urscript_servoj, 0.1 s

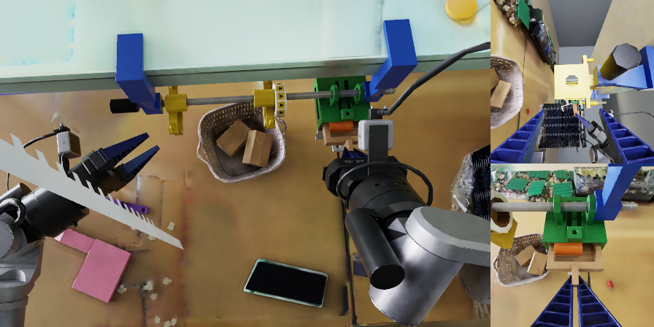R joints -60 -67 37 -139 -49 93 -17, 430 -182 301, 71 4 -70, 6 -100 0, 7. L joints -6 39 7 -98 123 51 81, 449 179 284, 64 -77 0, 0 0 100, 76. Camera 253 2 924, 24 0 -97, 0 -100 0
servoj([-1.0438, -1.1759, 0.6400, -2.4264, -0.8504, 1.6183, -0.2991]) # right
rq_move(237) # right
servoj([-0.1067, 0.6753, 0.1187, -1.7186, 2.1436, 0.8838, 1.4120]) # left
rq_move(68) # left

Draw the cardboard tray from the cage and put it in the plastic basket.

servoj([-1.0733, -1.1905, 0.6044, -2.4530, -0.9469, 1.6683, -0.2854]) # right
rq_move(255) # right
rq_move(67) # left
